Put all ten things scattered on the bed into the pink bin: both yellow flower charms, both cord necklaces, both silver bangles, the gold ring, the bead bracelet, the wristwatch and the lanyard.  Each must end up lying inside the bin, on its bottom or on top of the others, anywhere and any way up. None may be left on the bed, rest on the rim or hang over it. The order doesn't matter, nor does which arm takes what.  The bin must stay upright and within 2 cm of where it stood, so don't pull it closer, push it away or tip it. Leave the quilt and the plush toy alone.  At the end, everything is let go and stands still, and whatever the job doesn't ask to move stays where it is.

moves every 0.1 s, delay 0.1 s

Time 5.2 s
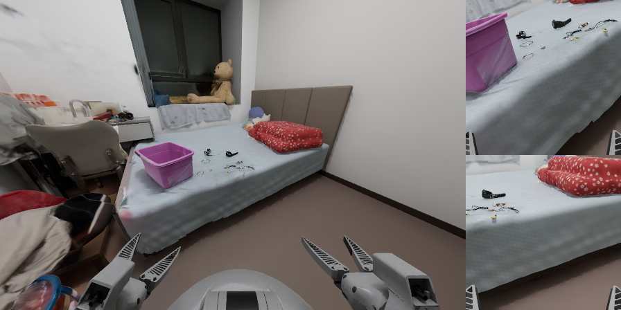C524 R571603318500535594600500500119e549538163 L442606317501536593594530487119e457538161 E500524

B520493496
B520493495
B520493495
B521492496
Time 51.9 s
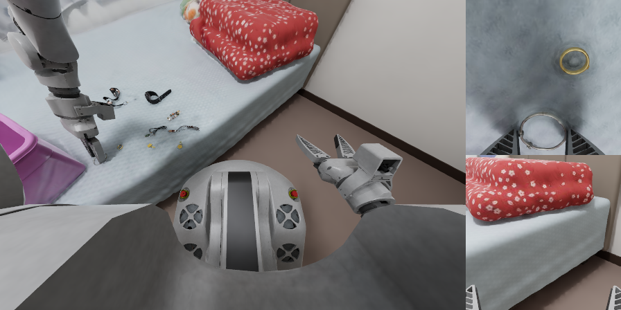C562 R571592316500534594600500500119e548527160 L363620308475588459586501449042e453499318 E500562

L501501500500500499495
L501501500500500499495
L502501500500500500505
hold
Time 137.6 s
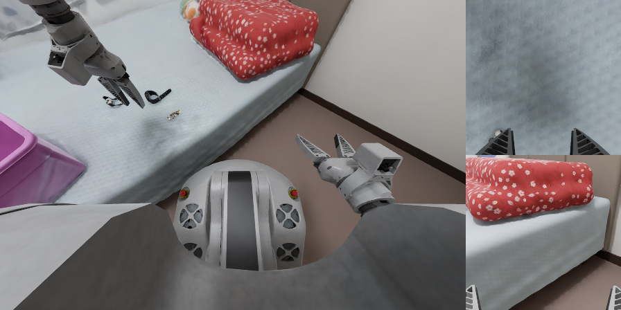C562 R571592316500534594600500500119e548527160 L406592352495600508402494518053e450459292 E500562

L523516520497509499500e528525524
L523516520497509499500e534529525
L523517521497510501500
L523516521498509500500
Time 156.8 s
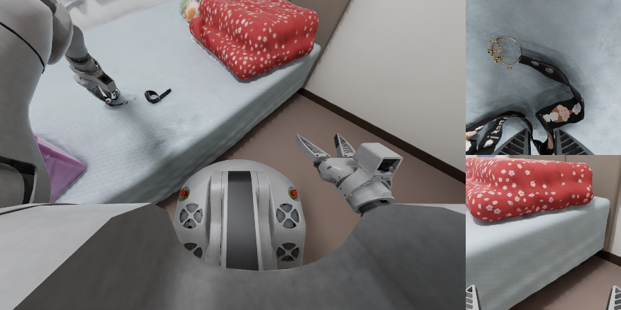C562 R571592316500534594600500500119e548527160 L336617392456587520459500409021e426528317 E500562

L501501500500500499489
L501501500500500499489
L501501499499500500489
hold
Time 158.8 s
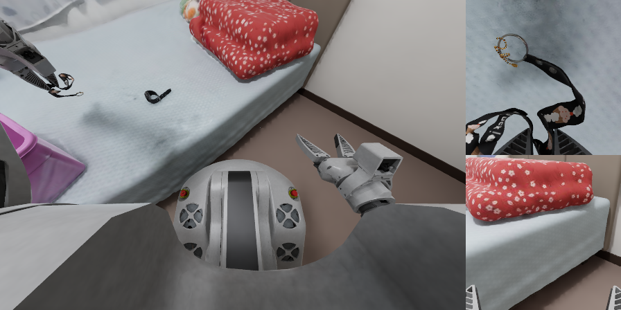C562 R571592316500534594600500500119e548527160 L325580363452585522463504407018e438502318 E500562

L490476472
L489478474502499500490
L487478473
L485480471
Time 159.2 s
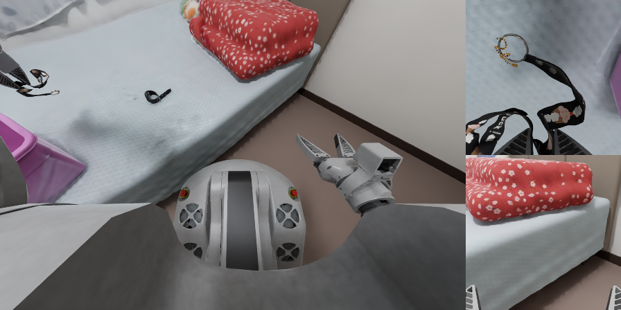C562 R571592316500534594600500500119e548527160 L321571351452585523464505407018e437496316 E500562

L483480471502500500490
L482483470
L482485469503499499490
L482488468
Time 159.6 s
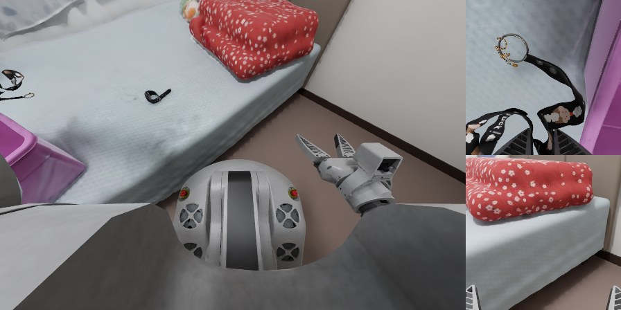C562 R571592316500534594600500500119e548527160 L315565340453585525464507407017e432491313 E500562

L481490467e482494491
L481493467502500499490e480497491
L481497467
L480498468
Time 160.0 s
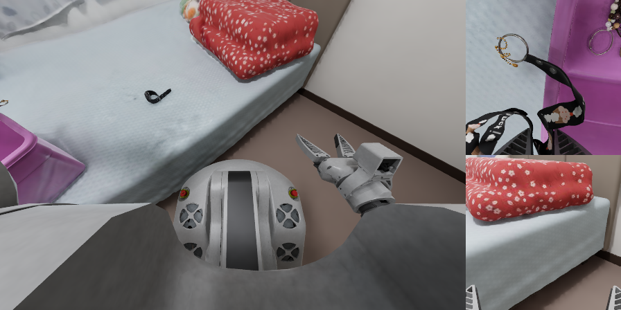C562 R571592316500534594600500500119e548527160 L309563327455585526465510407017e425488310 E500562

L480499469502500500490
L480503468501500499490
L480507467
L481511471500501498490
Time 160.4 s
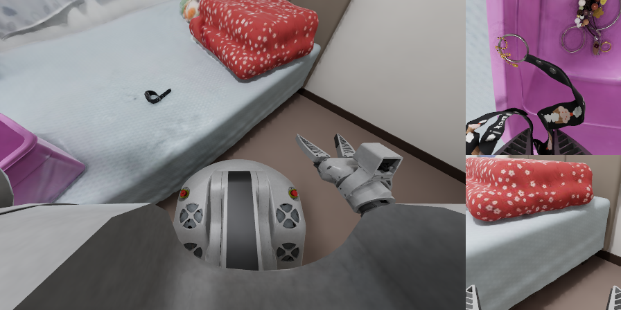C562 R571592316500534594600500500119e548527160 L302564314456586527465511407017e417486305 E500562

L483515472e475497481
L484522476499502498490e477500482
L486525480497502497490
L487529485496502497490
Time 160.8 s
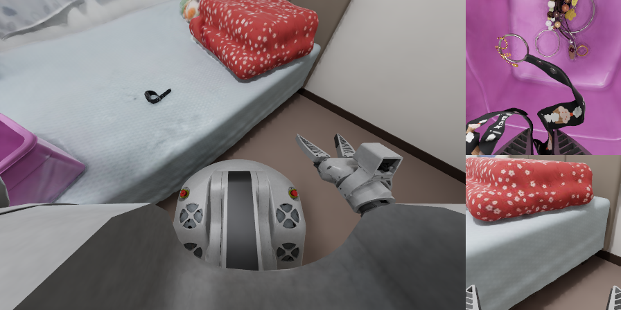C562 R571592316500534594600500500119e548527160 L296572305459587526463511408017e408487299 E500562

L490533488496502497490
L492535490496503496490
L492535492495503496490e480520489
L494536494495502497490
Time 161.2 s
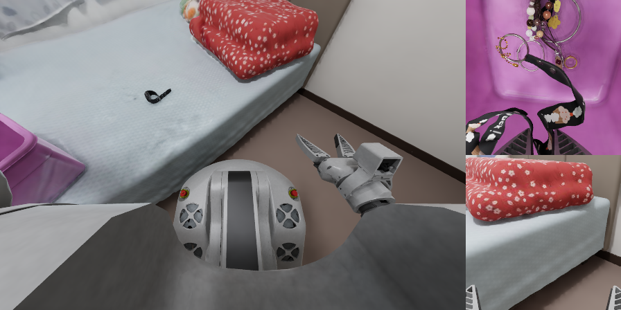C562 R571592316500534594600500500119e548527160 L293585302465591523460508409017e400495296 E500562

L495535496495502497490
L496536497494503497490
L497533497495502497490
L497521496496501498490
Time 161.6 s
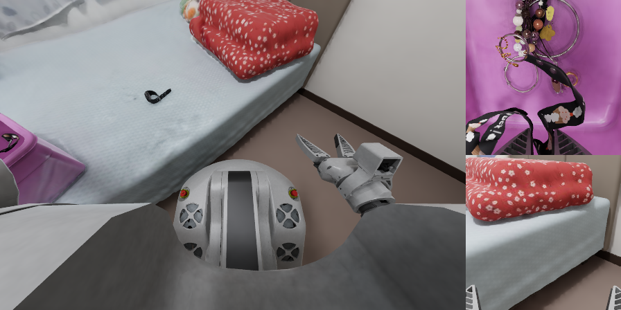C562 R571592316500534594600500500119e548527160 L292600302471594519457505410017e394504293 E500562

L498517497497501499490
L499517500
L498516500498501500490
L497512501e496517497
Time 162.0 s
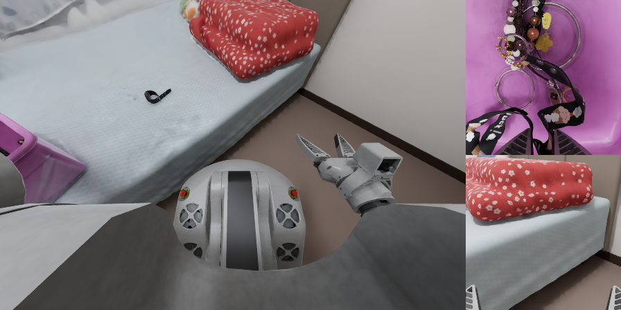C562 R571592316500534594600500500119e548527160 L292607302473595516456502410017e392511291 E500562

L498509499498501500490
L499508498
L499506501
L499505500
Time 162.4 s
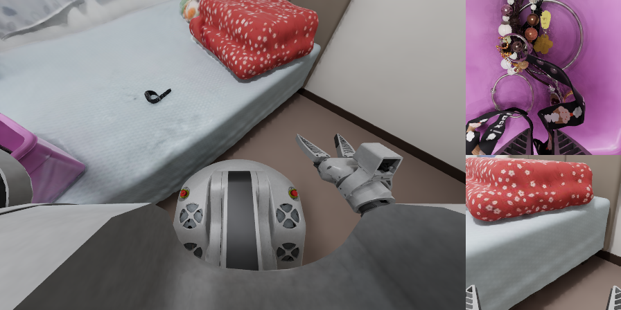C562 R570592316500534594600500500119e548527160 L292611303473595515455501411017e391516291 E500562

L499505500499501500490
L498505500
L498504499
L499502499
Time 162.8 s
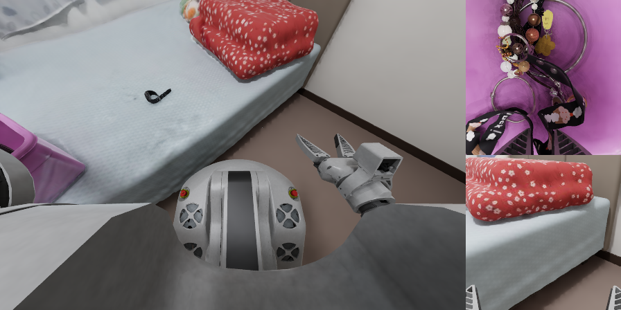C562 R570592316500534594600500500119e548527160 L292614303474595514454500411017e390518291 E500562

L499501500499500500523
L499502500499500500523
L499501499500500500517
hold
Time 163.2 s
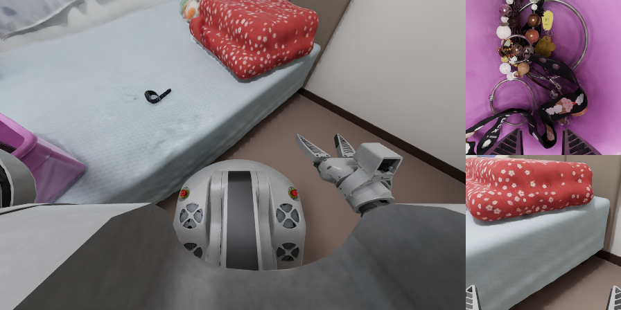C562 R570592316500534594600500500119e548527160 L292615303474596513454500411037e390519290 E500562

hold
L498499500
hold
hold
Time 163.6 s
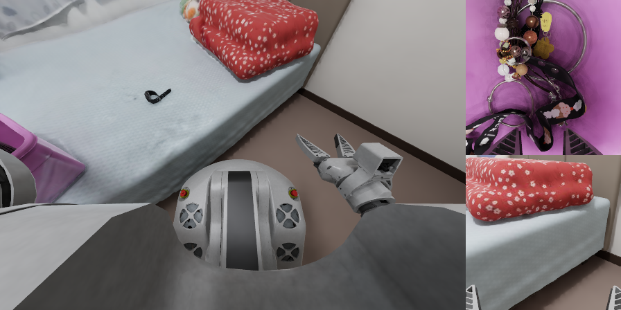C562 R570592316500534594600500500119e548527160 L292615303474596513454500411038e390518290 E500562

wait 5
L505485500500501500500
L511470501501502500500
L517456508503504501500
L520449510503505502500
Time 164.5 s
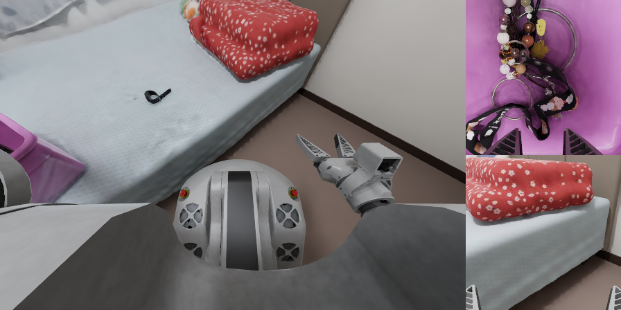C562 R571592316500534594600500500119e548527160 L294607302474595514452500412038e393512293 E500562

L523446512504505502500
L523446513504505503500
L525447514504506503500
L527448516504507502500e532446497
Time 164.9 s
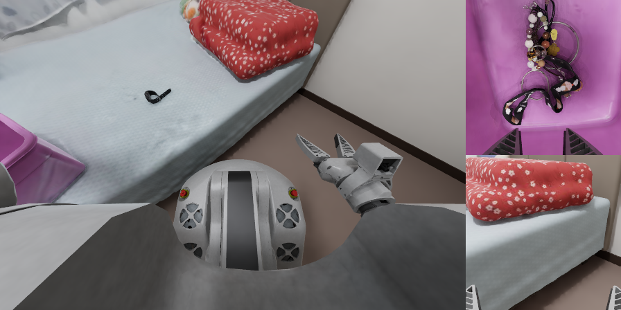C562 R571592316500534594600500500119e548527160 L302586304472594520446501416038e404494299 E500562

L529455519503506502500e532447492
L529458524504506502500
L529471524503506502500
L527481524502505501500
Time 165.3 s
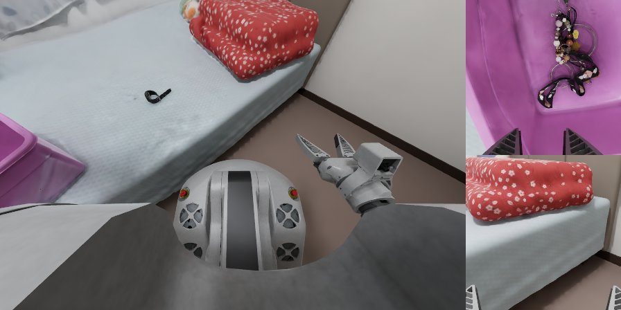C562 R571592316500534594600500500119e548527160 L313570310471592525439503421038e417477298 E500562

L527490525500505501500e526479496
L527495525500505501500e525480495
L526496524500504501500
L525500525499505501500
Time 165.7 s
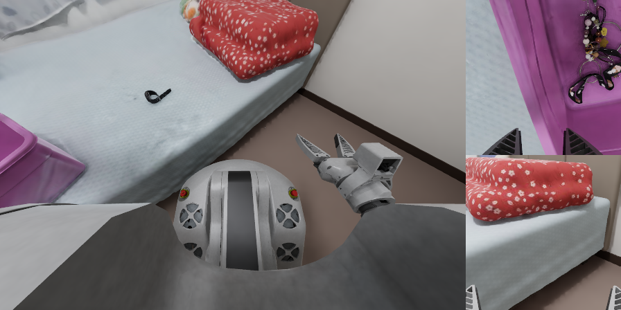C562 R571592316500534594600500500119e548527160 L324566320472592528434503425038e427470298 E500562

L526504526499505501500
L525506524499504501500
L524507524499504501500
L524508524498504500500e518502505
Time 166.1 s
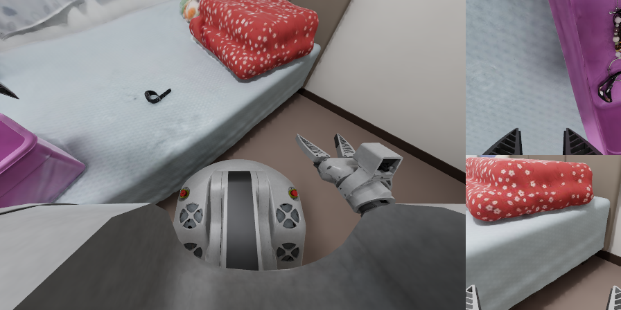C562 R571592316500534594600500500119e548527160 L334568331473592529429502430038e436470301 E500562

L524509524498504500500
L523509525499504500500
L523511524499504500500
L524512523498503500500
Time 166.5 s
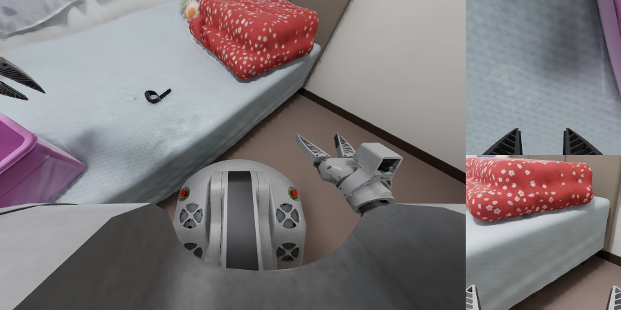C562 R571592316500534594600500500119e548527160 L343571341475592530425501434038e442471303 E500562

L523512522498503500500
L523512523498504500500
L523513524498504500505
L523513524498504500505
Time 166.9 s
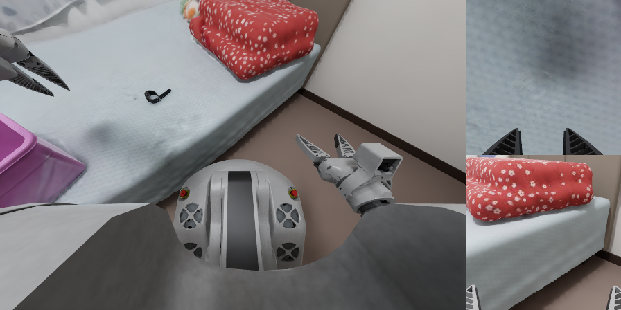C562 R571592316500534594600500500119e548527160 L352575351477593530421500438039e448474306 E500562

L523513523498504499500
L523513524499504499500
L522514524499504500500
L522514523498504500500
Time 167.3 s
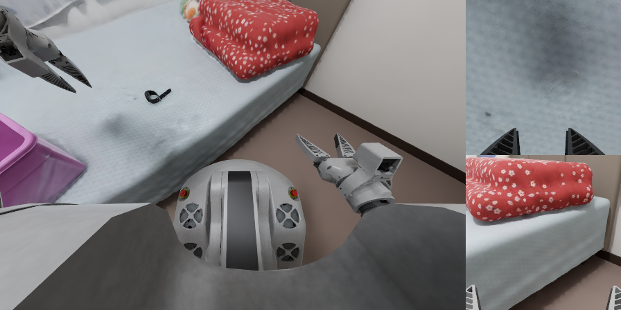C562 R571592316500534594600500500119e548527160 L361580361479593530418500443042e451479309 E500562

L523514523498504499500
L523514523498503499500
L523515523498503500500
L523515523498504500500
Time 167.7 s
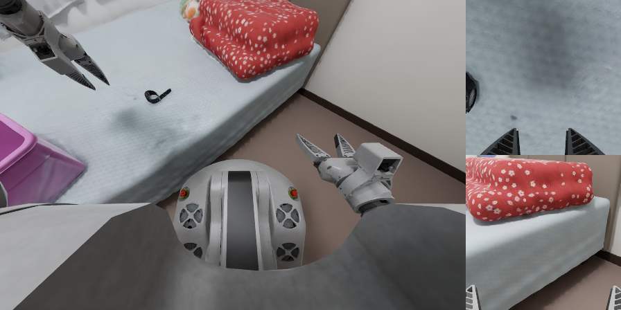C562 R571592316500534594600500500119e548527160 L370584372482594530415500447042e454483312 E500562

L523515523497504499500e500511505
L523515523497504499500e497511505
L522515523498504499500
L520515521499503499500
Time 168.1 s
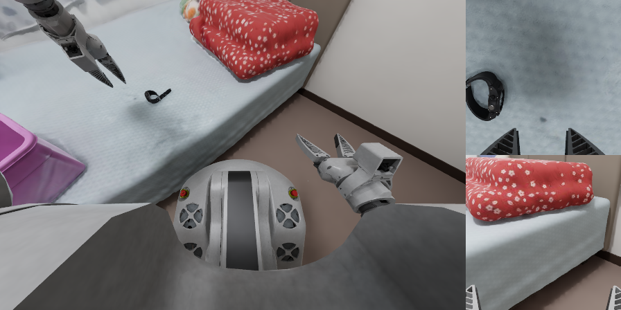C562 R571592316500534594600500500119e548527160 L379589382484595528412499453042e455488314 E500562

L514511512
L511510509498502499500
L512509510
L511509509499502499500
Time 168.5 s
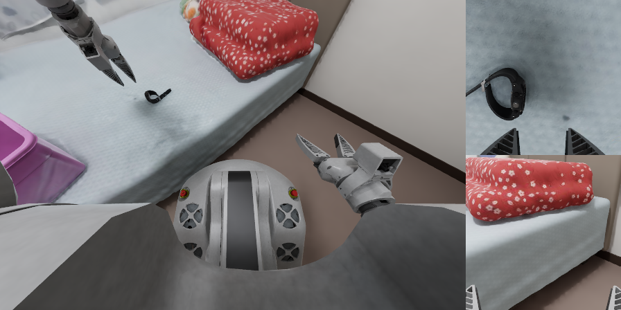C562 R571592316500534594600500500119e548527160 L385593389486595528410500456042e454492316 E500562

L510508506e497502501
L508507505
L504504505499500500500
L505504503
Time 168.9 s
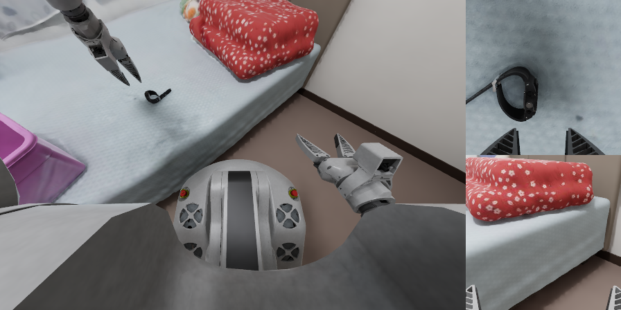C562 R571592316500534594600500500119e548527160 L388595392487595528409500458042e453494316 E500562

L506505502
L505505502499501500500
L505505502e497499500
L505505501e496498499
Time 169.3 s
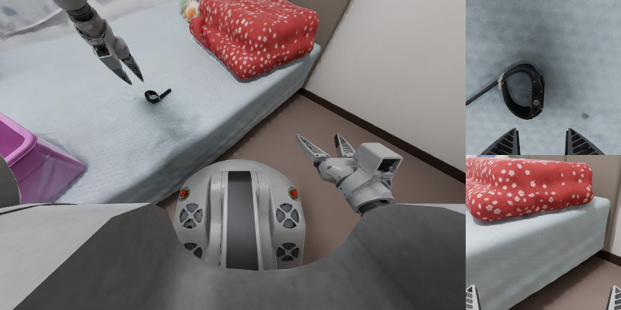C562 R571592316500534594600500500119e548527160 L389596394487595527409500459042e453495317 E500562

hold
hold
hold
hold
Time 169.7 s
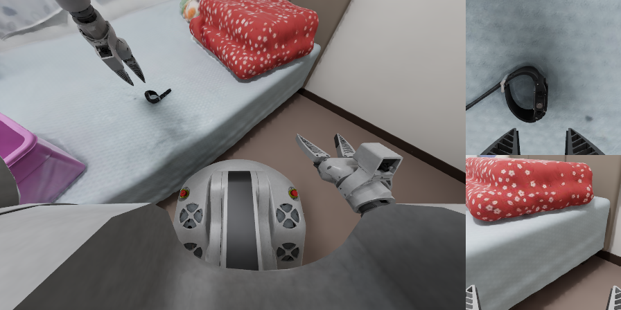C562 R571592316500534594600500500119e548527160 L390596394487595527409499459042e452494317 E500562

hold
L501508499500501499500
L501515498
L501522496499502500500
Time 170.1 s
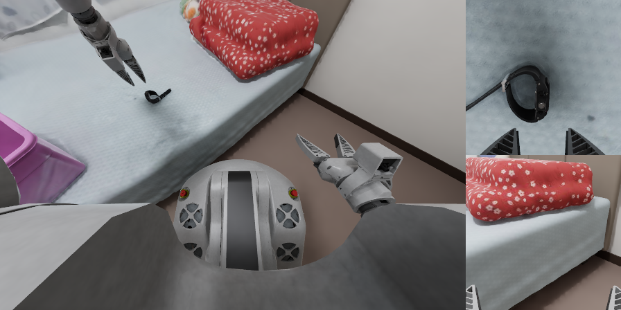C562 R571592316500534594600500500119e548527160 L390598394488595528409500459042e452495317 E500562

L501526496
L501527497
L502524498
L502520498
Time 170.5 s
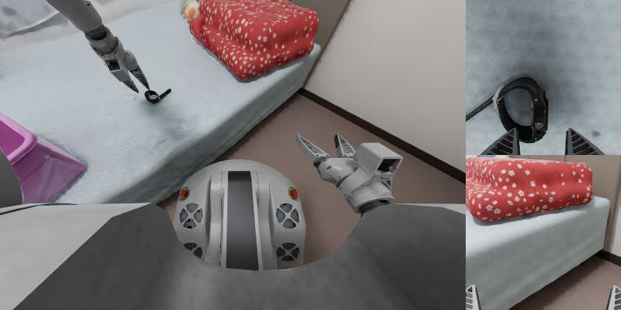C562 R571592316500534594600500500119e548527160 L390607394488595527408500461042e453498318 E500562

L500515498
L500512498
L501511498
L501511498
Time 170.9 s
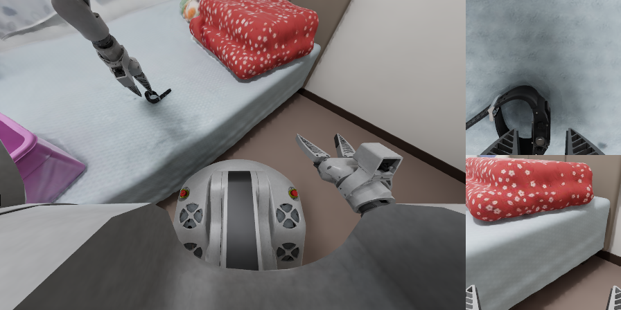C562 R571592316500534594600500500119e548527160 L390612394488595527408499461042e453501319 E500562

L500509498
L500508498e497499500
L500508499e497498500
L498504499
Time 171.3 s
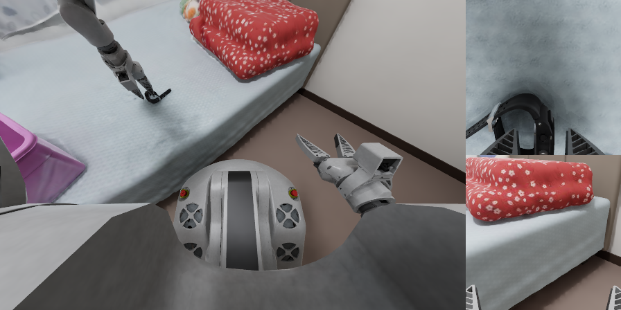C562 R571592316500534594600500500119e548527160 L391615393488596527408500461042e453502319 E500562

L498503499500500500489
L499504499500501500489
L500504498500500500472
L501504497500500500479
